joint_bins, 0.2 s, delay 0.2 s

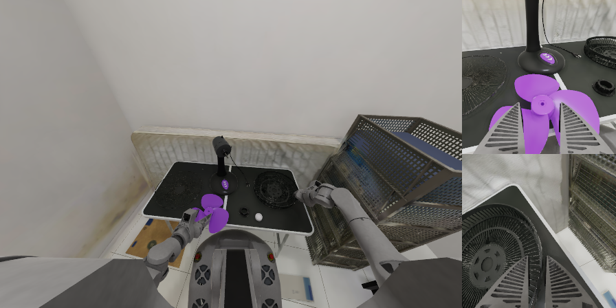R joints -73 -23 7 -84 67 -44 -33, 392 -410 47, 52 -9 -85, -56 -79 -26, 29. L joints 109 20 7 -112 -10 17 -2, 263 177 84, 77 -23 -60, -29 -96 -1, 69. Base. Camera -108 24 811, 78 0 -62, 0 -100 0

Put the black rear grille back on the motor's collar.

122 128 133 116 134 123 120 65 128 128 128 128 128 128 128 148 128 128 128
